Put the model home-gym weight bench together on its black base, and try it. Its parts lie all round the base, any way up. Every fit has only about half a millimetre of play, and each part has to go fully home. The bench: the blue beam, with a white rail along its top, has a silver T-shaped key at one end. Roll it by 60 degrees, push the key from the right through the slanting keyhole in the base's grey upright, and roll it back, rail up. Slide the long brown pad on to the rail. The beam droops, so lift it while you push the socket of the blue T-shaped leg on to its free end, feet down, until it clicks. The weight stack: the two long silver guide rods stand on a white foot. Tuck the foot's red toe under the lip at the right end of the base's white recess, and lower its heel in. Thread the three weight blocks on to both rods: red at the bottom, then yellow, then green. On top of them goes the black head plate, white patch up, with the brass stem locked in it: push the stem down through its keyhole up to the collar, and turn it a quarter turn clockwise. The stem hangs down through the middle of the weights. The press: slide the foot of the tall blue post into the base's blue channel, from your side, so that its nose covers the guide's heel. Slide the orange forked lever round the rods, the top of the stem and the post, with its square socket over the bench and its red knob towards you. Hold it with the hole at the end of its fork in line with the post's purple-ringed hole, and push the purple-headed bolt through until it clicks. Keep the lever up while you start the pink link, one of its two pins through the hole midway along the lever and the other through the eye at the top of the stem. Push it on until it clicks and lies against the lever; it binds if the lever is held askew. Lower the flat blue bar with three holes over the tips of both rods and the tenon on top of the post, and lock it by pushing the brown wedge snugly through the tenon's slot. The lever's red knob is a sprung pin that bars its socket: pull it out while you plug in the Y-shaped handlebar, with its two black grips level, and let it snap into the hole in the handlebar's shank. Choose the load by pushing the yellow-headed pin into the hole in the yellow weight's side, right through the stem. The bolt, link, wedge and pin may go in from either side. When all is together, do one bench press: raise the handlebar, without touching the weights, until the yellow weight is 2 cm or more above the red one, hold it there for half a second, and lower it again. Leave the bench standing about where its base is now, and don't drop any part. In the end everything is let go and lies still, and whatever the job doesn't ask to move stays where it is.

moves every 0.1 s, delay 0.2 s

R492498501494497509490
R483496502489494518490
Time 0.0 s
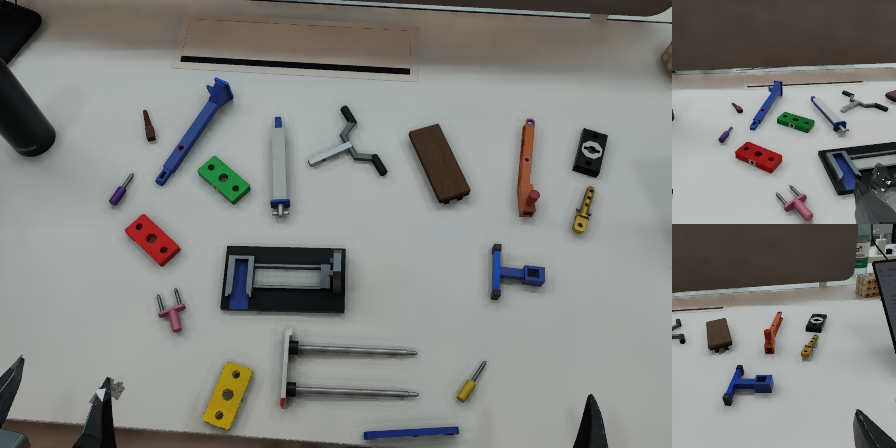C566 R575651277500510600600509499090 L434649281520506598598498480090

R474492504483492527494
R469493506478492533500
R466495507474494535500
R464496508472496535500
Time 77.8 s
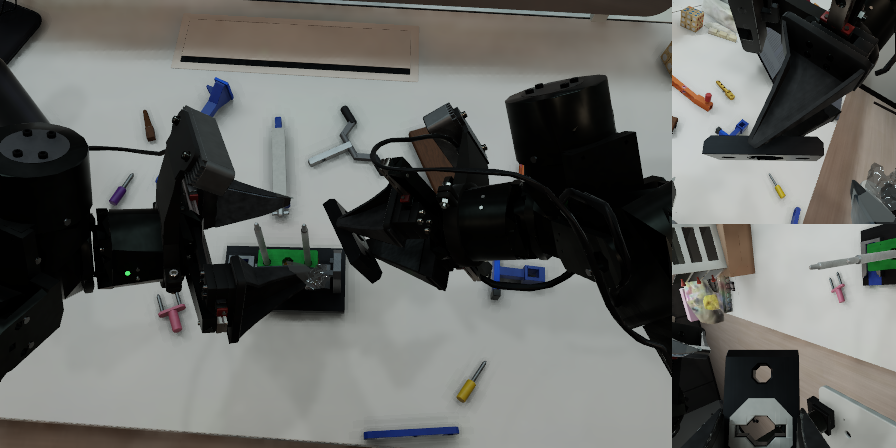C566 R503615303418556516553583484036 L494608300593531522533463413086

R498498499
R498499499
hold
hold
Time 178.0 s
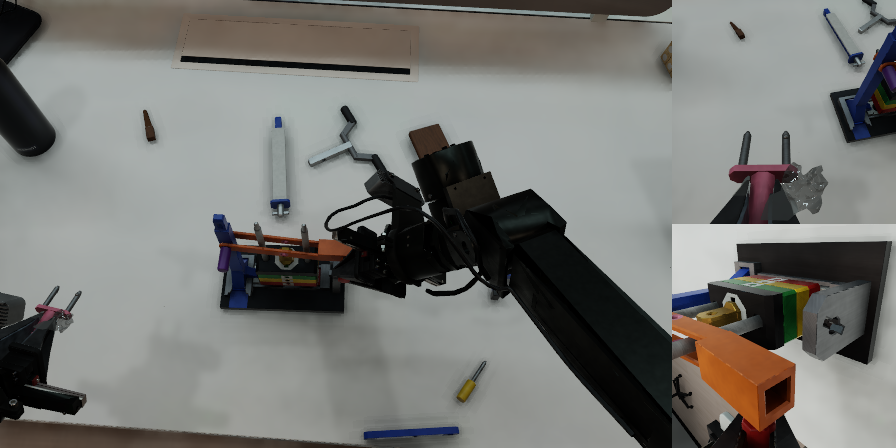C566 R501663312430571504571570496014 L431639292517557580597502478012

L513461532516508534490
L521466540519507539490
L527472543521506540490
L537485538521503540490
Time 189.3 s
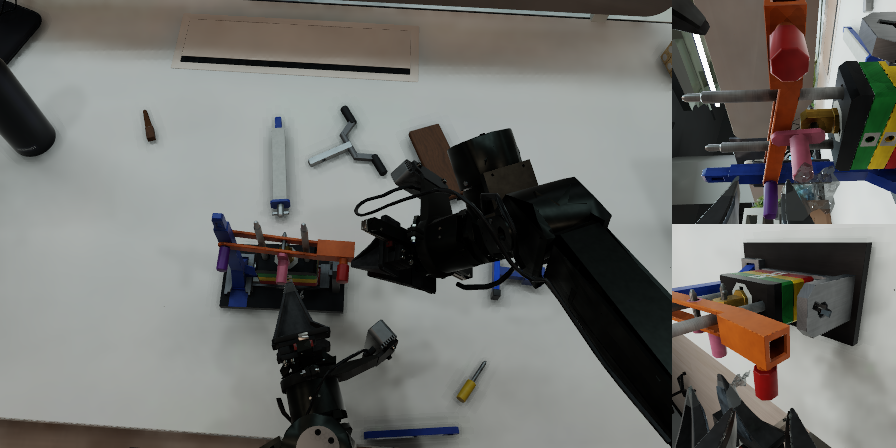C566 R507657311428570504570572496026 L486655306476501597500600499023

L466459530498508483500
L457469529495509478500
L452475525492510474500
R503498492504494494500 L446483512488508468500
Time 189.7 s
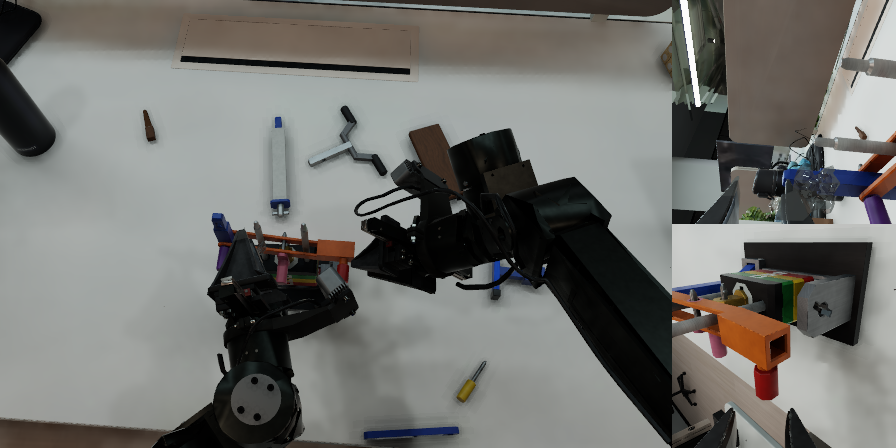C566 R507657311428570504570572496026 L472635316483506598522598498023

R507496483507489489500 L444489500485506464500
R509505471512479481500 L448500483482503462500
R510517464515473476500 L454508472480501461500
R511524460515468474500 L463516462480498461500
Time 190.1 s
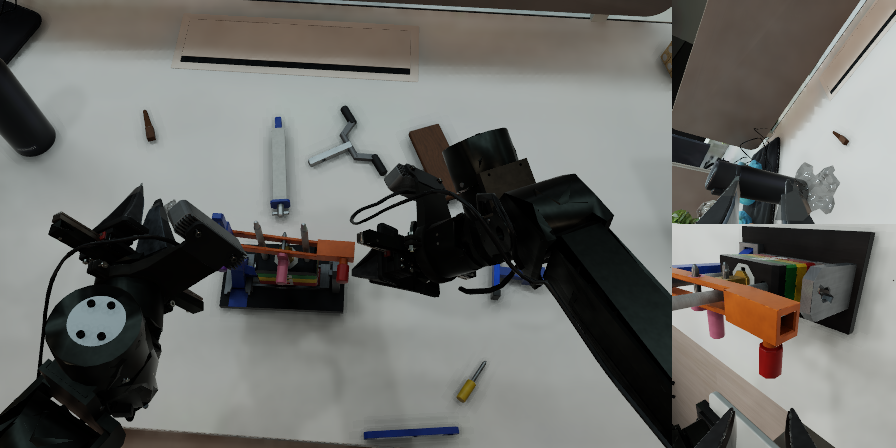C566 R508656306436577501576564512026 L448627318494525597560578483023

R514525462514466474500 L469521457480496461500
R518523465512465475500 L478526455481494461500
R520521467511464476500 L484530455480493462500
R522518469510463476500 L492529464483493468500
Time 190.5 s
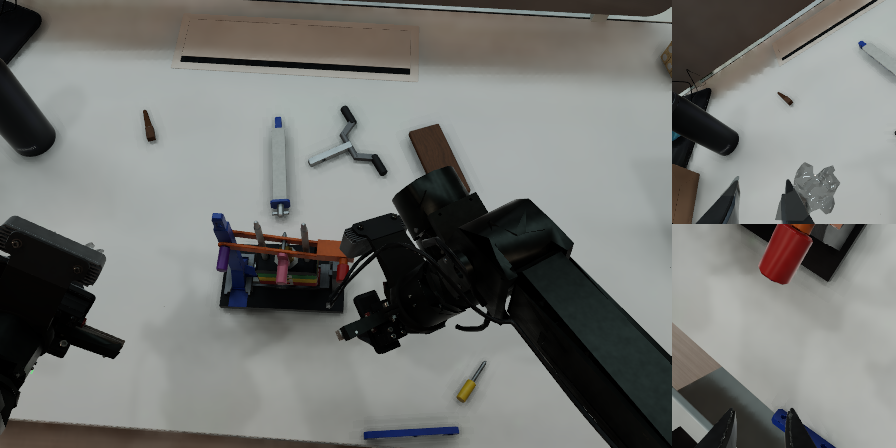C566 R511663291464593493576534555026 L433631303507546588589537474023

R524516472509462476500 L497527473487494474500
R526514475507461477500 L501518487492497485500
R527513476505461477500 L502508496496499493500
R527514479504461477500 L502502501
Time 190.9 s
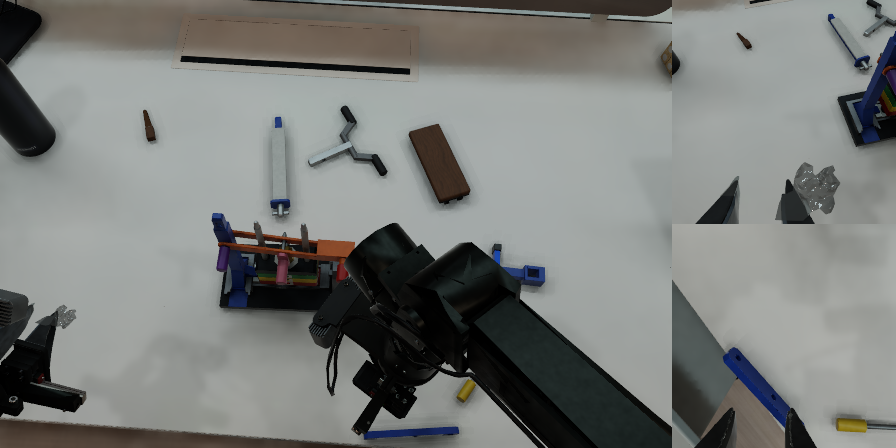C566 R517668279494600493546509588026 L431640291516557580598502479023

R528515482503462477500 L502502501
R524520488502470481500 L501502501
R520524494501479486500 L501502501
R512516499501489492500
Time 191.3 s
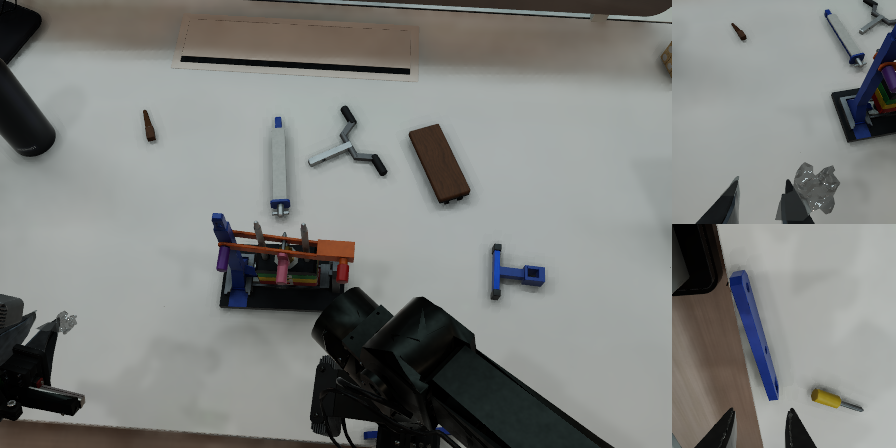C566 R525673272520598499503500600026 L431640291517557580598501479023

R507507502501496496500
R504503502501499497500
R505503501500499497500
R505503500500499497500
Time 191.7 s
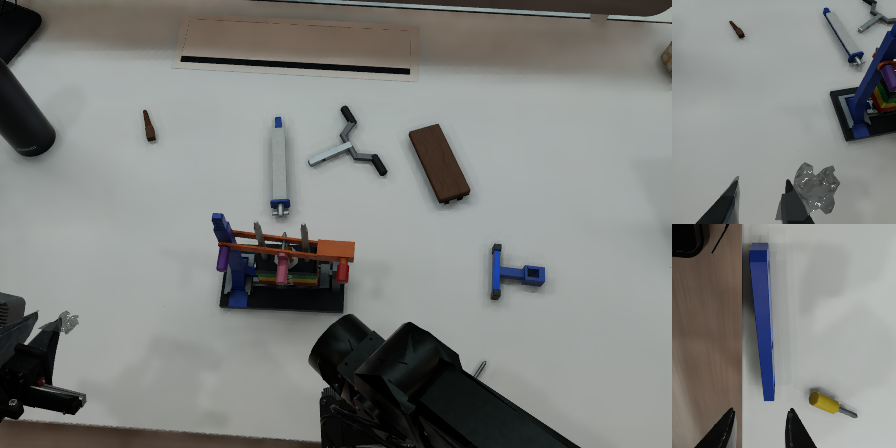C566 R527677271523597502494500600026 L431640291518558580598500479023

R505503500500500497500
R504502500
R503502500
R503501500
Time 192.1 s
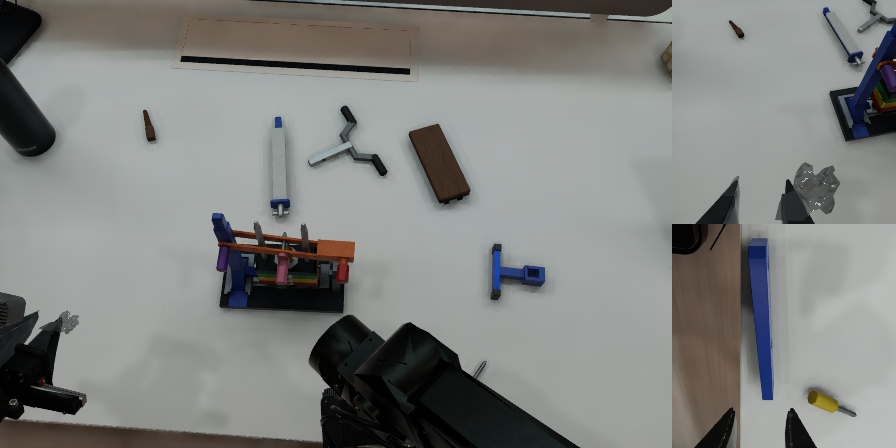C566 R527677271525597502493500600026 L431641292518558580598500478023

R502501499
hold
hold
hold
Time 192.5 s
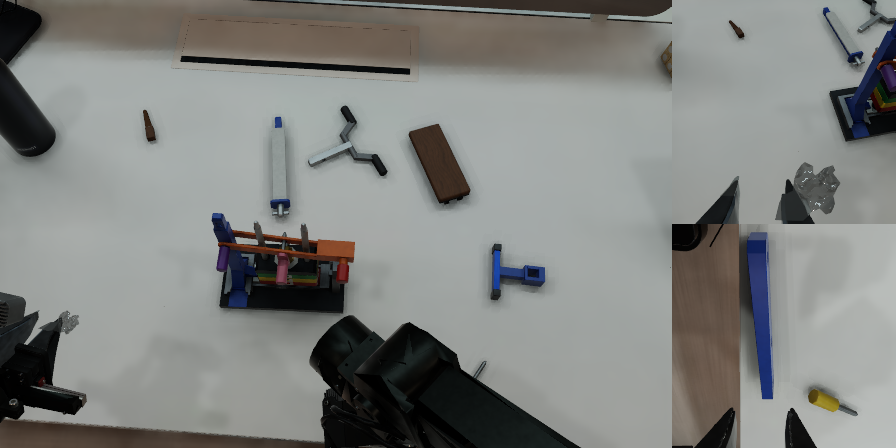C566 R528677271526597502493500600026 L431641292518558580598500479023

hold
R502510501
R504518501
R502517502
R500514503
R500512503
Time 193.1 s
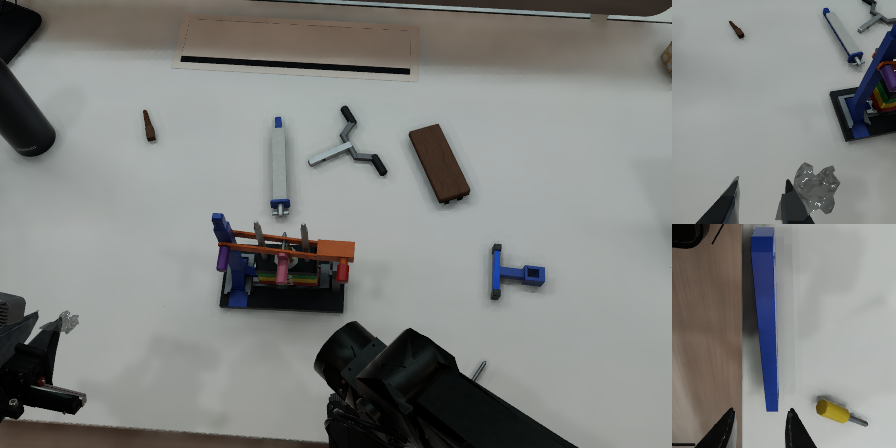C566 R530682271527596501494501600026 L431640292518558580598500479023

R501512502
R500510503
R499507502
R500506502
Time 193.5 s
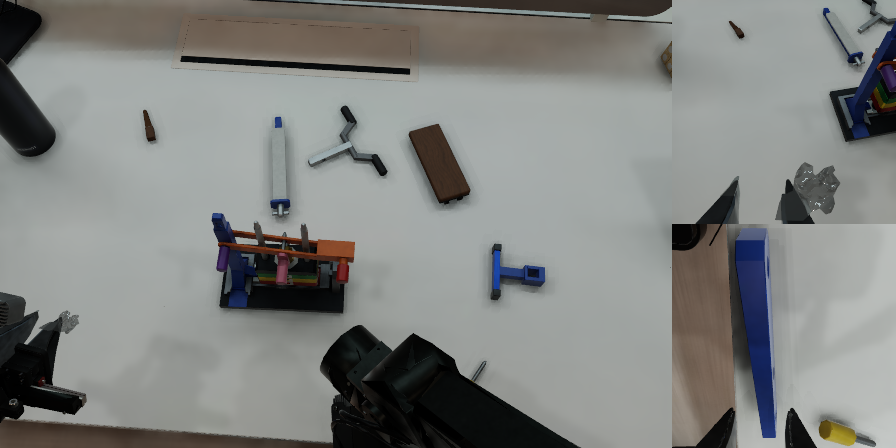C566 R530686271526596501494501600026 L431640292518558580598500479023

R500506502
R501508502
R501508502
R500505502
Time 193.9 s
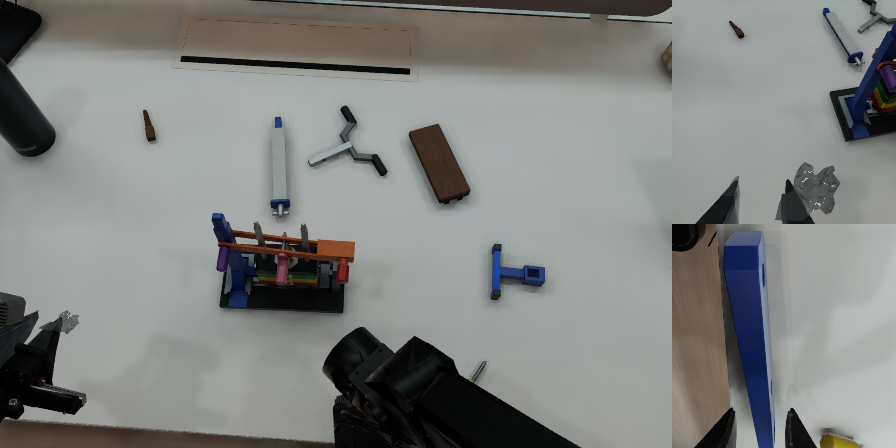C566 R531689271526597501494500600026 L431640292518558580598500479023

R499502502
R498501501
R499500501
hold
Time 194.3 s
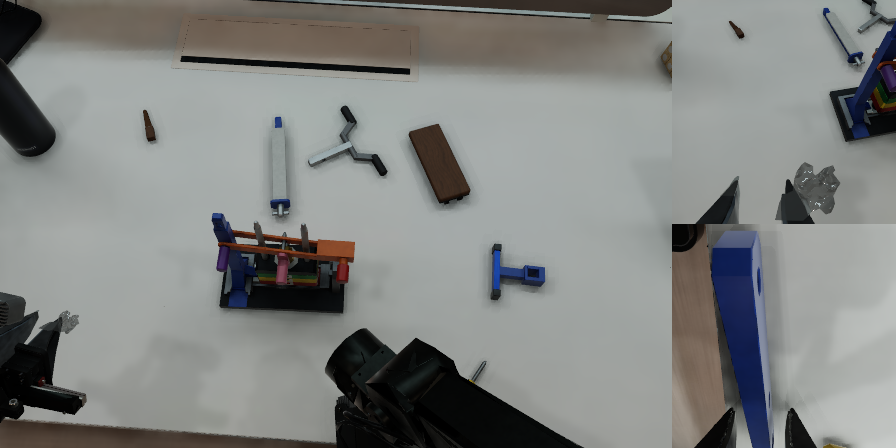C566 R531690271526597501494500600026 L431640292518558580598500479023

hold
R499500501500501500474
R500500500500501500474
R500500500500500500487
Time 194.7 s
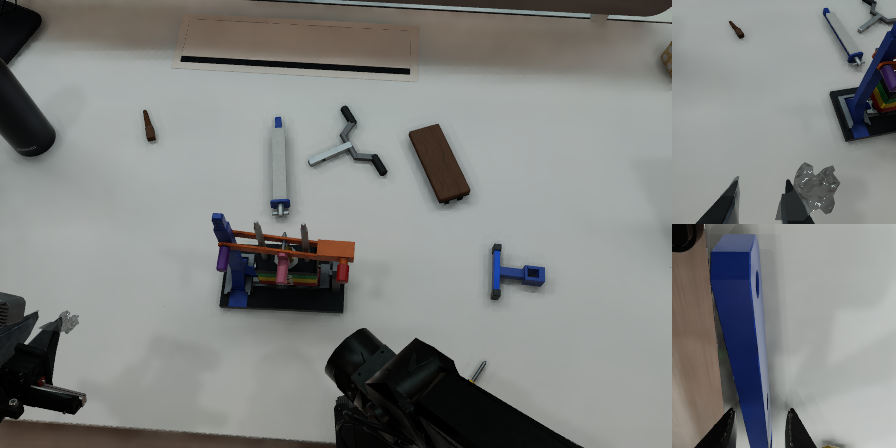C566 R531690271526597502494500600013 L431640292518558580598500479023

R500500500500500500493
R500500500500500500493
R500500500500501500493
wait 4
R495486504504503502493
R491473509507506503493
R479468520517516509493
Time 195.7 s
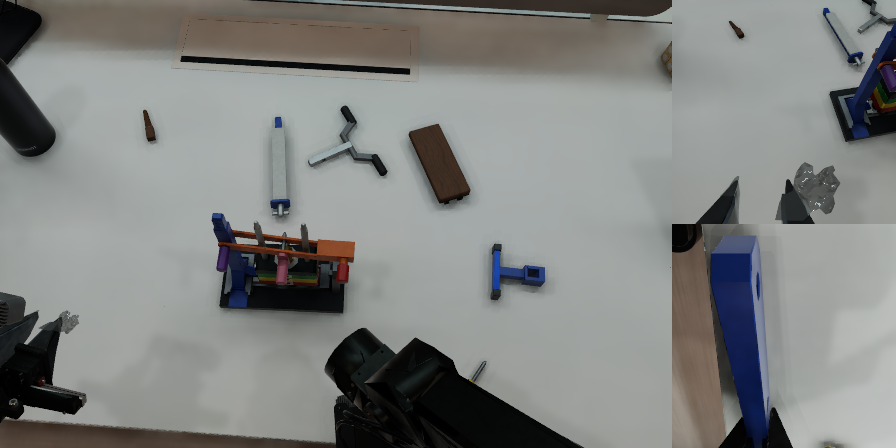C566 R531689272526597502495499600008 L431640292518558580598500479023

R470471528525524515493
R464477532528529520493
R461479535528530523493
R460479534526531527493
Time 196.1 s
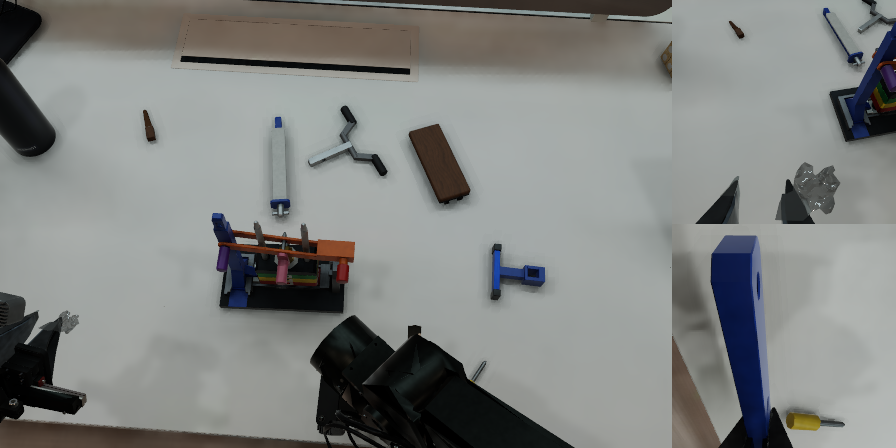C566 R522679280515596522521475594008 L431640292518558580598500479023

R460477532525531529493
R460475530523530532493
R461474528521529534493
R462471527519528536493
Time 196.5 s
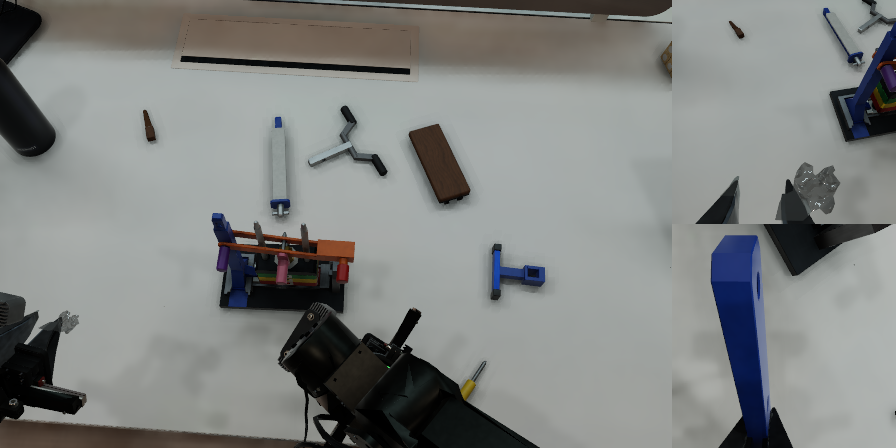C566 R508673291499588548563463568008 L431640292518558580598500479023

R463469526518527538493
R465467524516526540493
R466467522515525541493
R468466519513524543493
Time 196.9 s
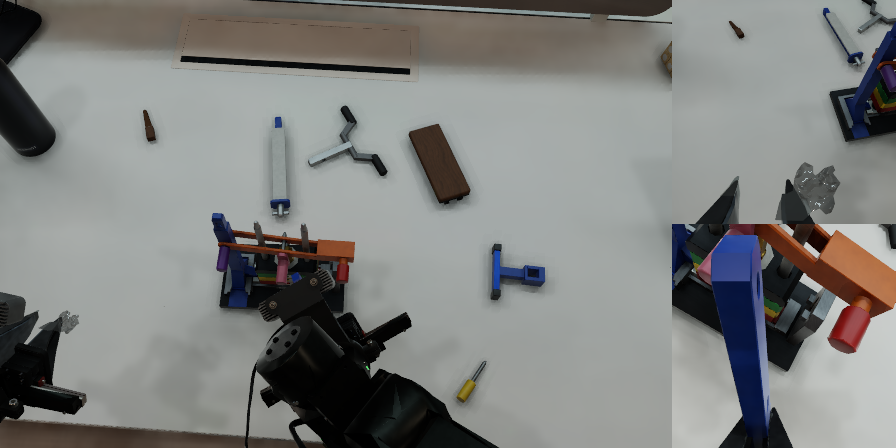C566 R495665300485571569592485535008 L431640292518558580598500479023

R470467517512522544493
R472466515510520545493
R474466513509519546493
R477467510508517547493
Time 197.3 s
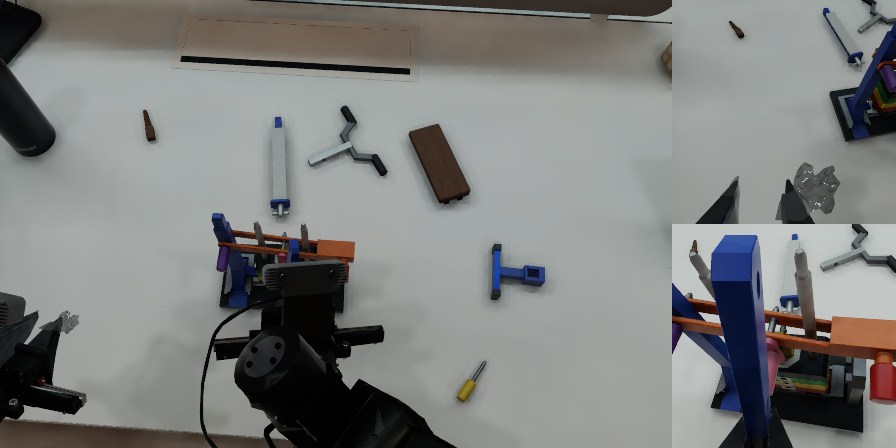C566 R485656307476549584595531510008 L431640292518558580598500479023

R480468508507515547493
R484468507506514548493
R486469506506512549493
R490471506506510549493
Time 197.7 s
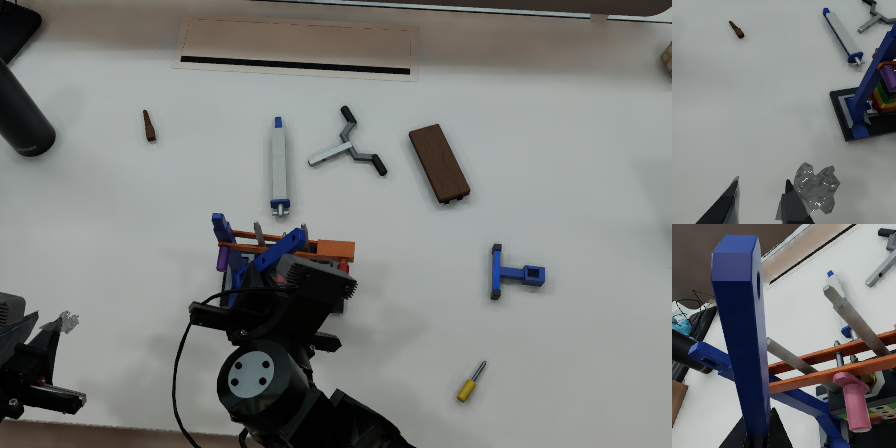C566 R477647310472527592565576497008 L431640292518558580598500479023

R492472506505509549493
R496479511504507541493
R498484515504504534493
R500488511503502521493
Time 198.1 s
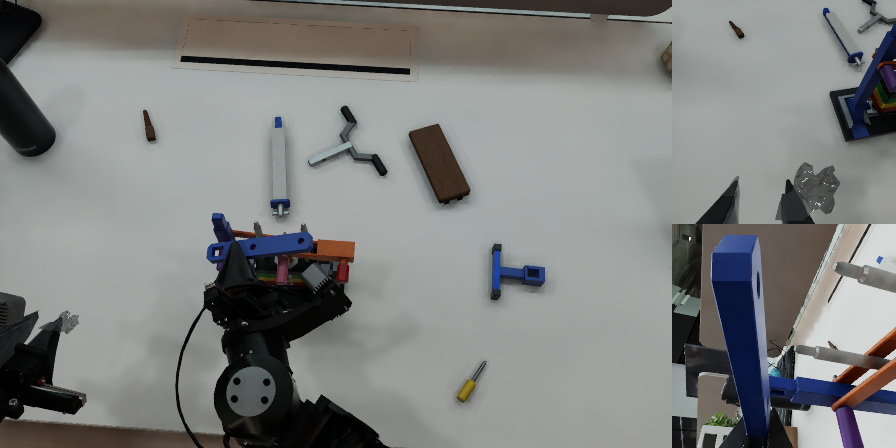C566 R473641313475507597517599497008 L431640292518558580598500479023

R500489505503501511493
R499489500503500505493
R498491499502499503493
R498492499502499503493
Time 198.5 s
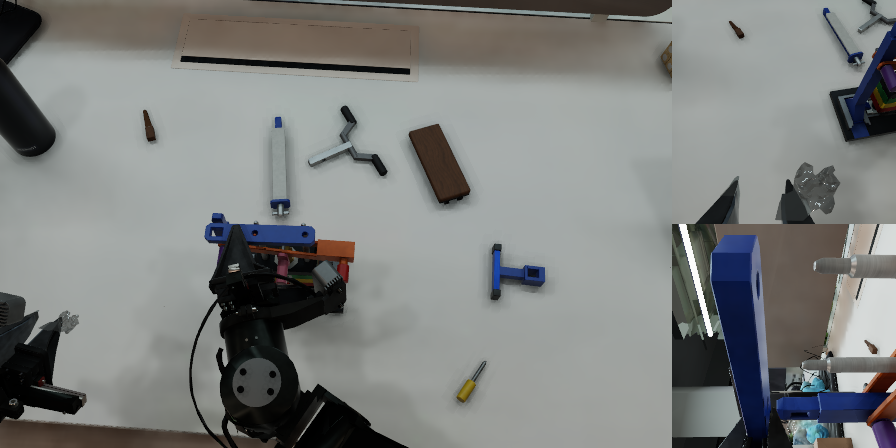C566 R474640316477502597501600499008 L431640292518558580598500479023

R498492499502499503493
R498493499
R499495499
R499497499
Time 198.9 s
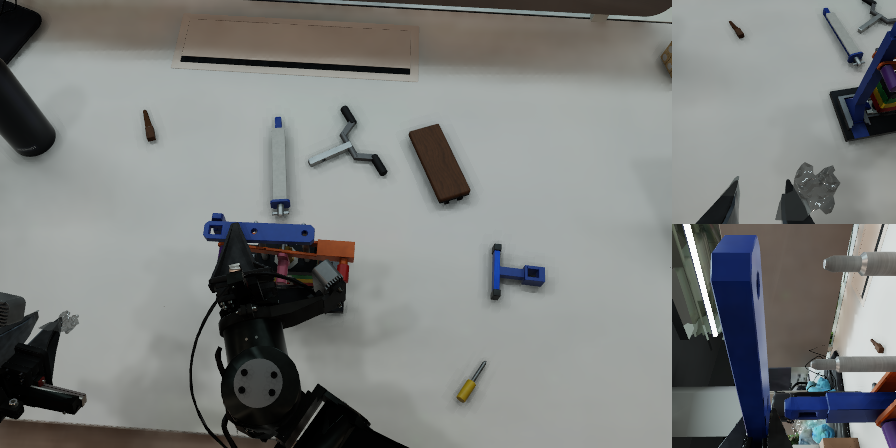C566 R474638316477500597499600500008 L431640292518558580598500479023

hold
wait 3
R499500502501501499493
R497500504502501498493
R498503506
